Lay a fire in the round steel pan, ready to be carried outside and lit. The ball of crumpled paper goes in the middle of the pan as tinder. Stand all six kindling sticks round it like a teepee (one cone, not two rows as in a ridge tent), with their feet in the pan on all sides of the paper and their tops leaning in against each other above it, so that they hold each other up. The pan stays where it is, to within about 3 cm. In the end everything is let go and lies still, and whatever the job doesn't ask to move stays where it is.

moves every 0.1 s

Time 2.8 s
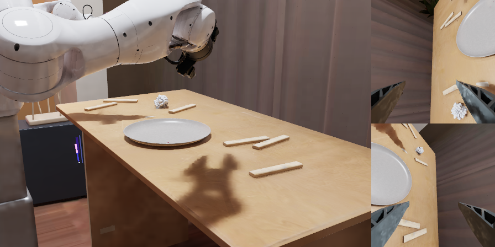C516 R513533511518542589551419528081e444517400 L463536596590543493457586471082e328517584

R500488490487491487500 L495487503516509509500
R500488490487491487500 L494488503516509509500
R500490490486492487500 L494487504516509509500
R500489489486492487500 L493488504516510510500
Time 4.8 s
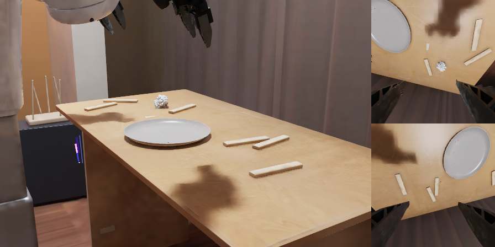C516 R511519487527591531463481591081e463489400 L446519603540591511440517578082e347488606

R500495492492495495500 L496496501506507504500e500483503
R501495493493495495500 L495496503507506505500
R501496494491494495500 L496495503508508506500
R501497494488492494500 L496495502510511506500
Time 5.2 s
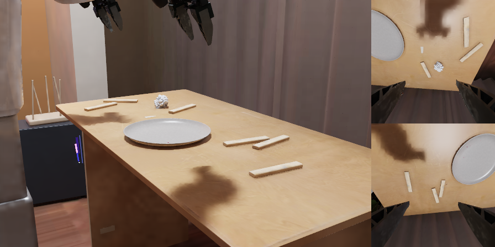C516 R510519484530593523456492589081e464483400 L445519603535593515447506585082e348482607

R501494497493495495500 L498495503506506503500
R502493499498499497500 L500497502
R501497500
hold
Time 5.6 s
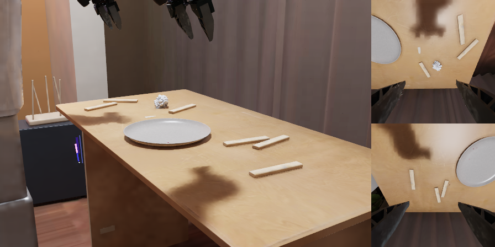C516 R511518483533593518452500588081e465478400 L444518603533593518452500588082e348479607

hold
hold
hold
R505506498501500499469 L503505504501500499500
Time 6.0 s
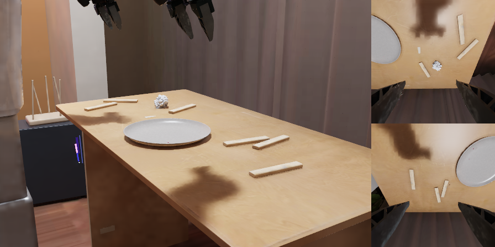C516 R511518484533592519452500588075e465478400 L444518604534592518452500587082e348480607

R509512496501500498469 L506511506
R514523491500501499481 L509521509501500499500
R518529490 L512526511
R519533488500501500500 L512530511e505502501
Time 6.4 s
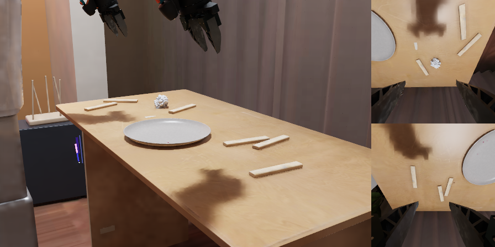C516 R518526481536591520452500588051e463480398 L449526609536591520451500587082e349481607

R512523491 L508520506500500500500e503498501
R511523490500501500500 L508518508
R517526491 L512522510501500498500
R518533488500501500500 L513529511
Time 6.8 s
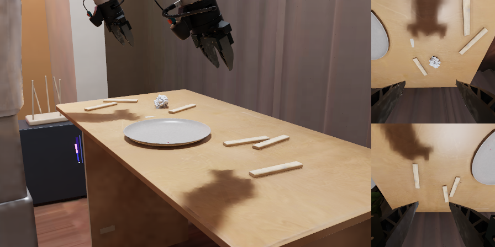C516 R525535478538590521453500588051e461481397 L453534613537590521451500587082e350482607

R511523491 L508521506
R511523491500501500500 L508521506500500500500
R517527491 L512524509500501498500
R518534488500502500500 L512530510
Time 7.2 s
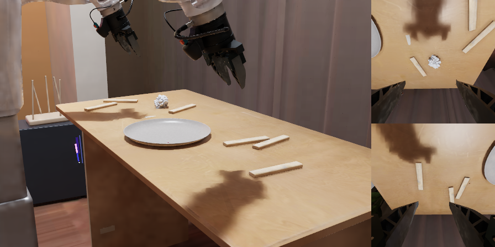C516 R530543476540589521453500588051e461482397 L457541616539589522452500588082e353485607

R511523493 L507521507500500500500
R510523493e503500502 L508521506
R516527493501500499500e504501504 L512525508501500499500
R520530490500501498500 L512531510
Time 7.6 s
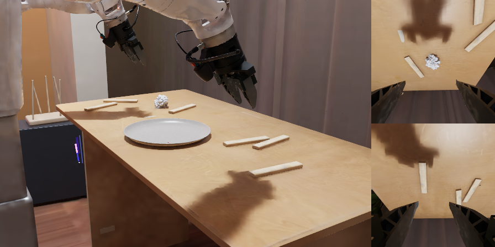C516 R536554473541589521454500589051e462483398 L462550621540589523452499587082e356489607

R512520493 L507522505499500500500
R510523494500501500500 L507522505500500499500e507502500
R513526494 L509524507e509503500
R512528492500501500500 L508524507500500499500
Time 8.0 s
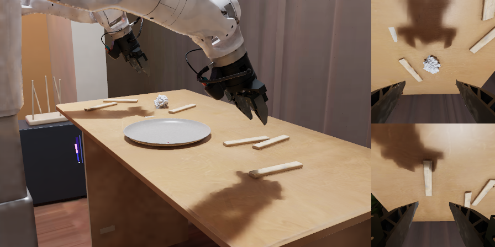C516 R543564470543588521455500589051e463486400 L466560624542588523452500588082e360491607

R510523494 L508519505
R506515496 L503514502
R503513497501500500500 L502512500
R503512498 L503511501501500499500
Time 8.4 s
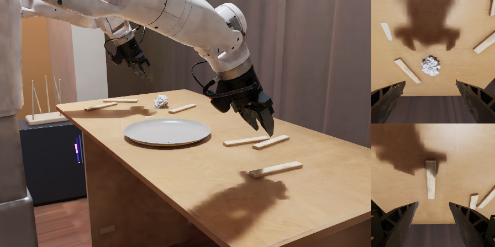C516 R546569468544587522456500590051e464488401 L467565626543587524451500587082e362493607

R502513496500501500500 L502512500
R502510498 L501510499
R501509499 L502508499
R502509499 L502508499
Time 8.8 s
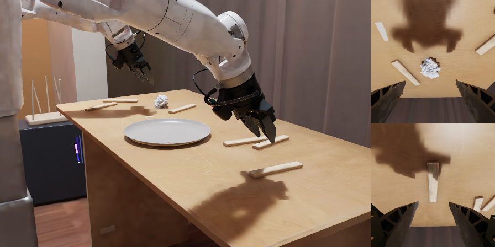C516 R547572468544587522456500590051e465489402 L468568627543587524451500587082e362494607

R502509499500500499500 L502508499
R502509498 L501508500
R499506499 L501505499
R499503499 L500503499
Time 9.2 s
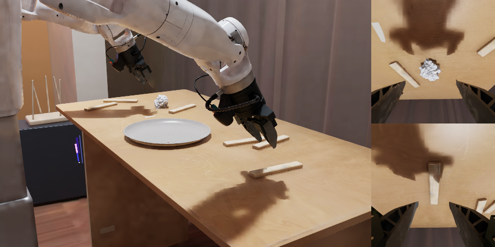C516 R548575467545586522457500590051e465490403 L468570627543587524451500587082e363495606

L501502498
L501502498
L501501498
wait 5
R503510502 L505512503
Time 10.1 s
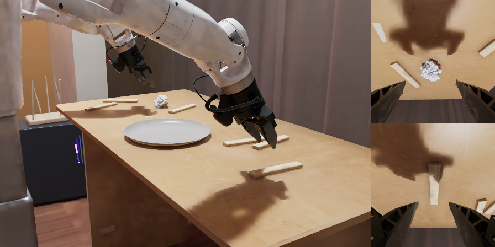C516 R547575467545587522457500590051e465490403 L468571626543587524451500587082e364495606

R505519504 L511523507
R505527504 L514531507
R505528504 L515532508
R504521503 L510523505
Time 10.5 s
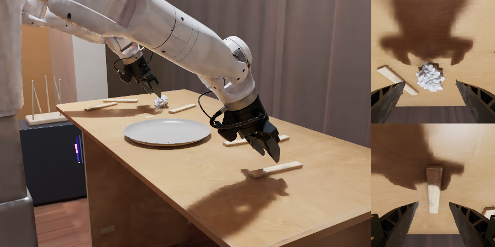C516 R550585469545586522456500590051e468494407 L474582630543587524451500587082e372500604

R503517503 L507519504
R504515502 L509518505501500499500
R501512501 L506514503
R501508500 L503509501
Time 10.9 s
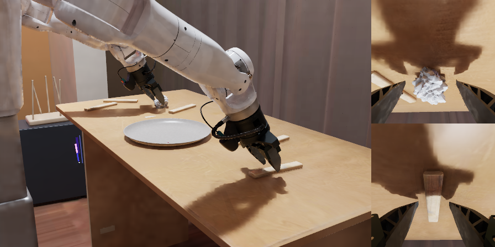C516 R551590470545587522456500590051e469497410 L477588631544586525451500587082e376503603

R502506501 L503506502
R501504500500500500460 L502504501499500500460
R500501500500500500460 L501502500499500500460
R500500499500500500462 L500500500500500500460
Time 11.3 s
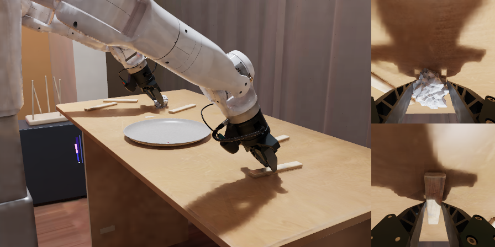C516 R551591470545587522456500590024e469498411 L478590632544587525451500587050e377503602

R500500499500500500477 L500499499500500500460
R500500499500500500477 L500499499500500500460
R500500499500500500477 L500500499500500500460
L500500500500500500460
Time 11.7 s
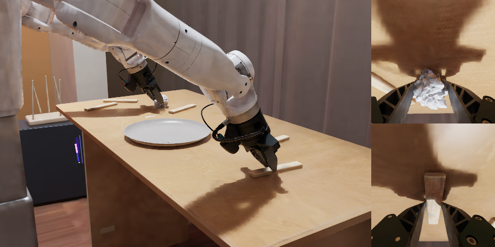C516 R551591470545586522456500590024e469497411 L478590632544587525451500587046e377503602

R500495500 L500495500
R500491500 L500491500
R501483500 L501483501
R502477501 L501478501
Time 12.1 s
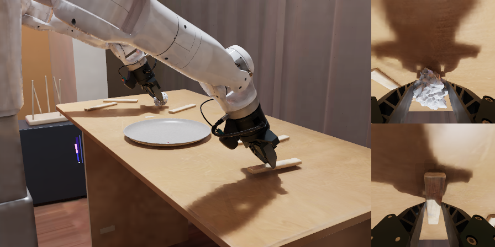C516 R551588470545587522456500590024e469496410 L477586631543587524451500587046e376502603

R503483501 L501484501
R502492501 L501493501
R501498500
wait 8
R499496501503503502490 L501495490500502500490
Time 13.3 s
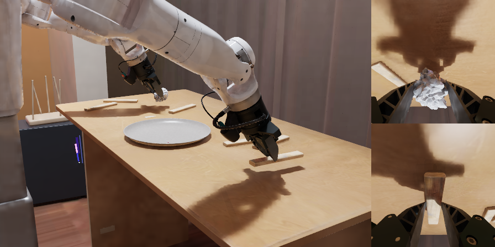C516 R551585470545587523457499590024e468495408 L478583631544587524451500587046e375501603

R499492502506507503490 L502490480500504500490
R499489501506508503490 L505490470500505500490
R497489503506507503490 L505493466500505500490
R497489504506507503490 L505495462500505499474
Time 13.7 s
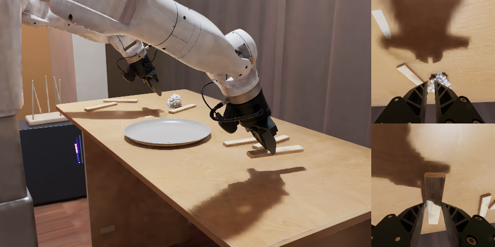C516 R550580471543587526467488594024e468494407 L479579620545586522457499590004e374500604

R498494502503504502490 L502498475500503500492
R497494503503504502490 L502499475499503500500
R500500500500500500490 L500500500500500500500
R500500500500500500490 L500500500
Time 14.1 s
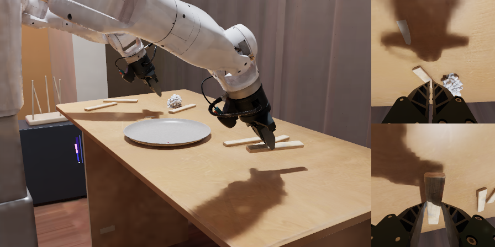C516 R550578472543586527471485594024e467493407 L480578614546586521459500591000e374501604

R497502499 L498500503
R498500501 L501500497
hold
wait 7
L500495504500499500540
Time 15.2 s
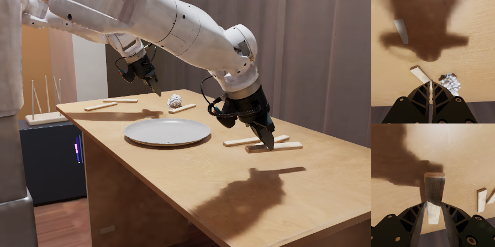C516 R550579472542587527471485595024e467493407 L479578614545586521458500591005e373500604

L500489508500498500540
L500476524500496500540
L501467536500495500540
L501478530501496499538
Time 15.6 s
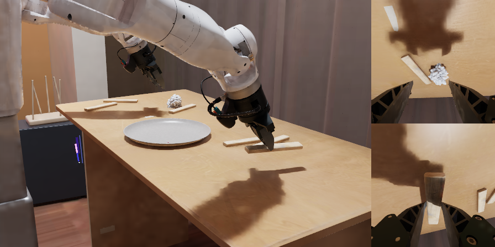C516 R550579472542587527471485595024e467493407 L480570623544587523454500589064e373498605

L501495515500498499524
L499505507500499500509
L499506507
L500506505500499501500
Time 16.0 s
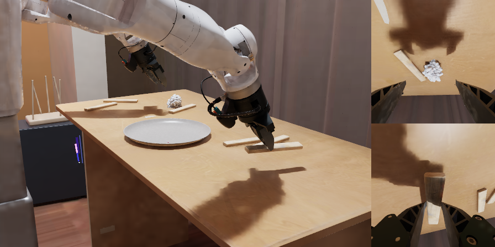C516 R550579472542587527471485595024e467493407 L480570627544586524453500588080e374497605

L499506505
L500504503
L499502501
hold
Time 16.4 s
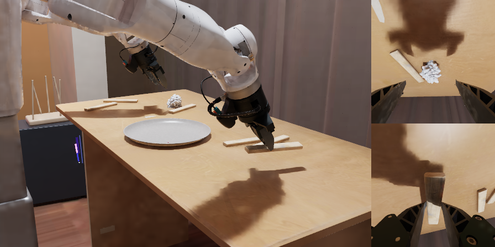C516 R550579472542587527471485595024e467493407 L480572628544587524452500588080e375498604

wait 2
L506511504500499500496
L513521508
L517529510
L517530511
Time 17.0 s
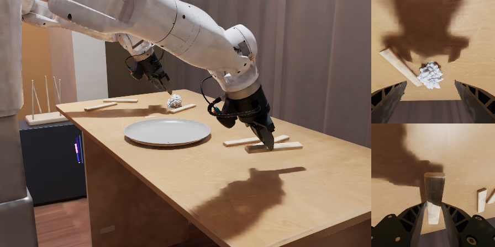C516 R550579472542587527471485595024e467493407 L484578630544586524452500588077e380500602

L511521508
L508518506
L510517506
L506513504
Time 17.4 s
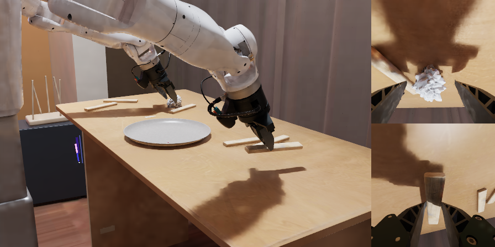C516 R550579472542587527471485595024e467493407 L489587633544587524452500587077e388503599

L504507502
L503506503
L503504501500500500460
L501501501500500500460
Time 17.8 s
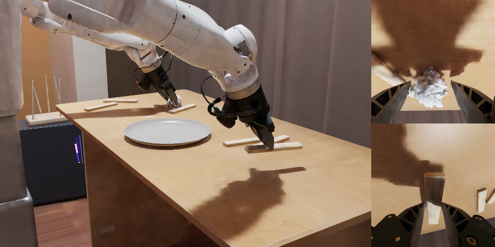C516 R550579472542587527471485595024e467493407 L490589634543587524451500587055e391504597

L500500501500500500460
L500500501500500500460
L500499501500500500460
L500499500500500500460
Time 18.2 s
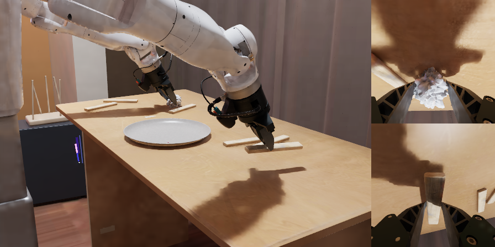C516 R550579472542587527471485595024e467493407 L490590634543587524451500587047e391504597

L500495500
L500491500
L501483501
L501478501
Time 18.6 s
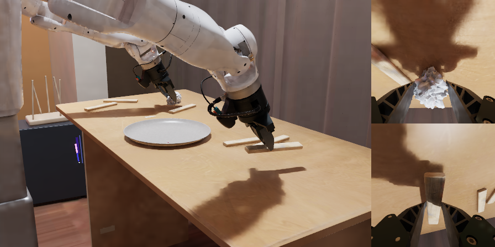C516 R550579472542587527471485595024e467493407 L490585633543587524452500587047e390503598

L501484501
L500493501
hold
hold
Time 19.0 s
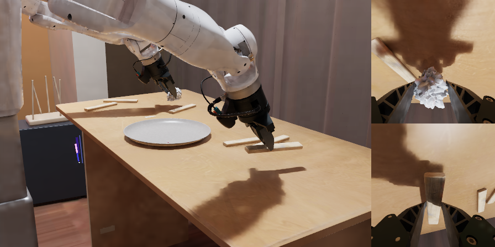C516 R550579472542587527471485595024e467493406 L490583634543587524452500588047e388502599

hold
R500497500503503501490 L499495491500502500490
R500493501505506503490 L499490480500504500490
R500489501506507503490 L500490469500504500490
R499488503506507502490 L500493465500504500490
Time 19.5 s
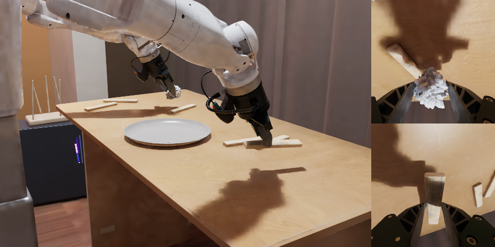C516 R549576473540587530480477595024e467493406 L490579625544587523455499589047e385501601

R498488503506507502490 L500496461499505499490
R498493502503504502490 L499497475499503499490
R499493502503504501490 L498498475499503500490
R497491506505506502490 L498498470500503500490
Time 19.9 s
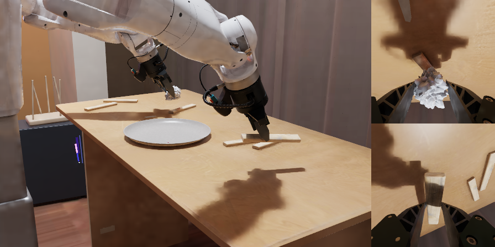C516 R548573475540586532488471595024e466492404 L489578614545587520459500591047e383502601

R496490507506506502490 L500498461500505500490
R498494504504504501490 L500499474500503500490
R497495503503504502490 L500499474500503500490
R496494506505506503490 L499500468500503500490
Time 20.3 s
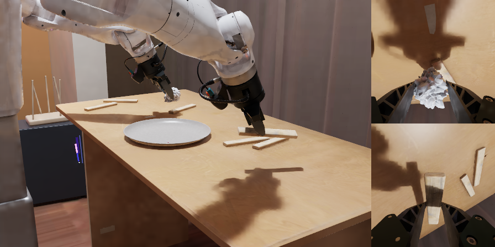C516 R546570477539585535496464593024e465491403 L489577602546587519463499593047e382503601

R496492508506507502490 L500500459499505499490
R497495504503504501490 L499501472499504500490
R496496504503504502490 L499502472499503500490
R495495507505506503490 L499501467500503500490
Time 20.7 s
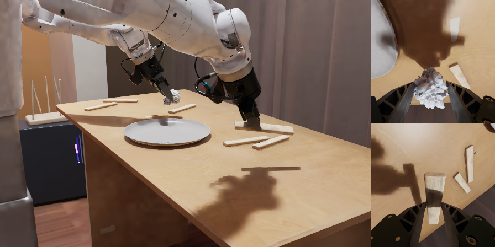C516 R544568480539584537504458591024e465491403 L489577591547586517467499595047e383505600

R495494508506506502490 L499502458499505500490
R497496505504504501490 L499501472499504500490
R496497505503504502490 L499502473500503500490
R495496507505506503490 L499503468500503500490
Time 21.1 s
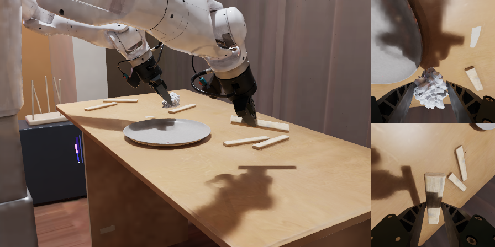C516 R542566483539583540512453587024e464491402 L488577579548586515472499596047e385507598

R494495509506507503490 L499504457499505501490
R496497505503504501490 L499503472499503501490
R496497505503504501490 L499503472499504500490
R495496507505506502490 L499505468500504500490
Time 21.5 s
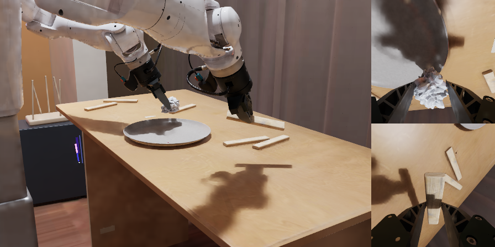C516 R540565485540581542520448583024e464490401 L488578567548587512477500597047e388509596

R494496509506506503490 L499506459500505500490
R496498505504504502490 L499504472500503500490
R496497506504505502490 L499506474499503500490
R494496509506507503490 L499509469500504500490
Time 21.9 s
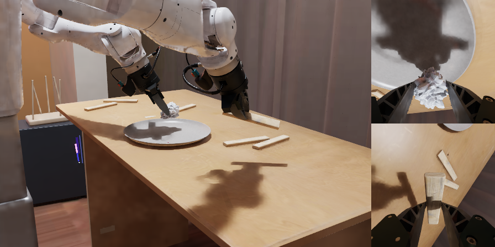C516 R538564488540580544527444578024e464490401 L488580557549587510480500598047e391512593

R493496510506506503490 L498510467500505500490
R493497511506507503490 L498513471499506500490
R491496513508510503490 L499516475500506500490
R489496516509510504490 L499516484500506500490
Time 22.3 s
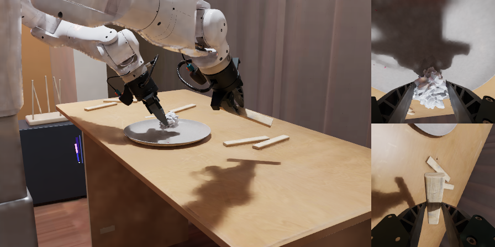C516 R535562494542577548541437566024e463491401 L488585544550586505490500599047e394515589

R488497515509509505490 L499513491499505500490
R490496515509510504490 L499507500500502501509
R489496516509510504490 L498504501
R488497517509509505490 L500501501500500500514
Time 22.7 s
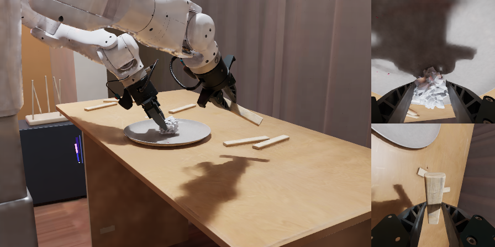C516 R531561499544574551552433553024e463492401 L487587543550587503493500600047e394515589

R488498516509509505490 L500501501500500500506
R489498516509510504490 L500501500500500500523
R488498516509510504490 L500501501500500500519
R488499517509510505490 L500501500500500500513
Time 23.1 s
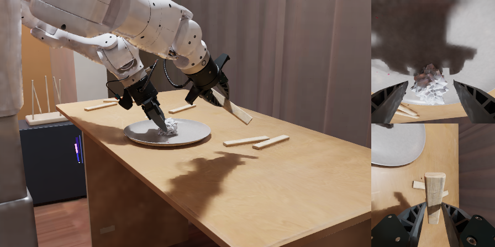C516 R526559506547570554564431533024e462495402 L487588543550587503493500600073e394515589

R488499517509509505490e498515504
R488499517509509505490e497517505 L498492500
R487500516509510505490 L495484500
R487501516509510505490 L493471499
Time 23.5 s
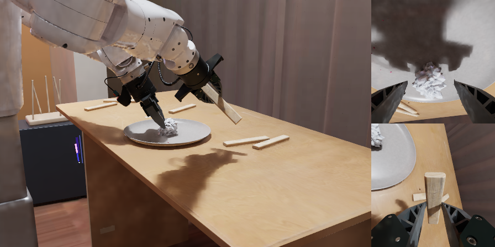C516 R523559511550566555572432516024e462500403 L486585543549587504493500600074e393515590

R488500517509509505490 L491465499
R492501511505506503490 L496475499
R492500510505506502490 L491480507e488497508
R492499512507508503490 L483479515e479494513
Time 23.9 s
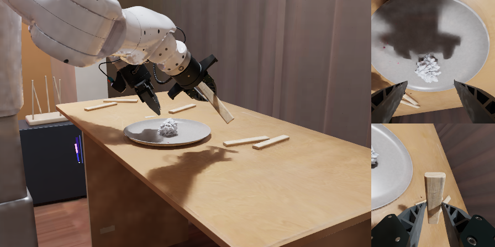C516 R519558517554563556576435499024e461506406 L482574545550587503493500600074e389512594

R492501511505505503490 L486484512
R493501509505505503490 L487489517500501500466
R495500509506506503490 L484489525500501500466
R492501511506506503490 L483488533500500499478
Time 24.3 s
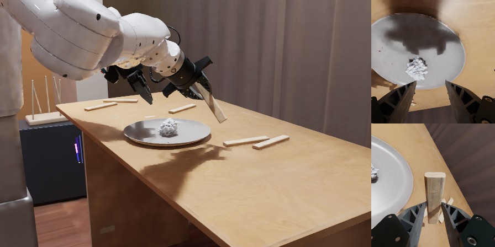C516 R516558521556561556578439488024e460511408 L475569553550587503494501600044e381508599

R495501507503504502490 L489492520500500500495
R494501507503504502490 L489494521501501500500
R495500508505506502490 L487493525
R491501511506506504490 L484493535
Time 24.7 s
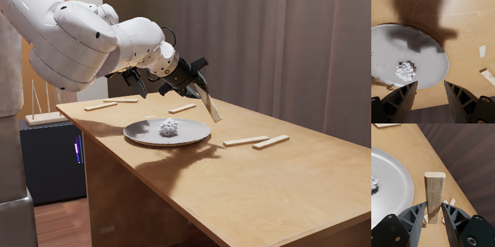C516 R514559524558559556579442479024e458516411 L470567563550587502495500600041e371503603

R494501508504504503490 L490494523
R495500508504504502490 L489495523500501500500
R495501508505506502490e497510508 L487495526
R492502510506507503490e495513510 L484495536
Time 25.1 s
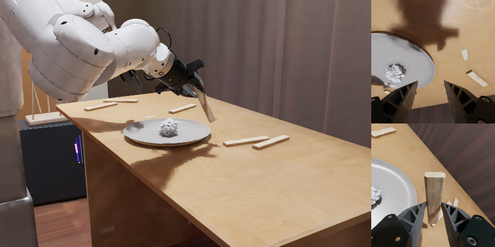C516 R512559527561557555579447469024e456521414 L465565573550587501496501600041e362497606

R494502507503504502490 L490497523501500500500
R494502508504504503490 L490497523501501500500
R495501509505506503490 L488497528
R493502510506506503490 L484497538501500500500
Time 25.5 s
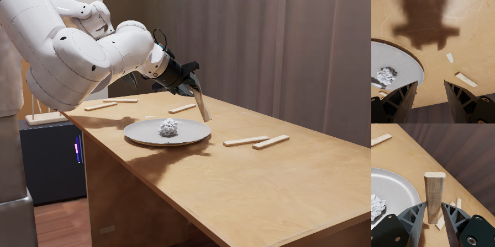C516 R511559530562556555578451461024e454525417 L461565582550587500498501600041e355493606

R495502507504504502490e498506507 L490498524
R495503507503505502490e498506508 L490499524
R496501509504506502490 L488498528500501500500
R493502512506506504490 L484499538500501500500
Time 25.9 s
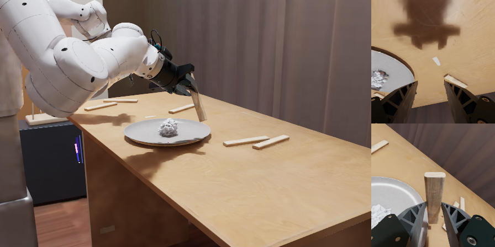C516 R508559534565554553576457451024e451529421 L456564594550587500500501600041e348488606

R495503507504504503490 L490499525
R495502507504504502490 L490500525
R496502508505506502490e495508510 L488500528
R493504510506507504490e494509513 L484501538501500500500
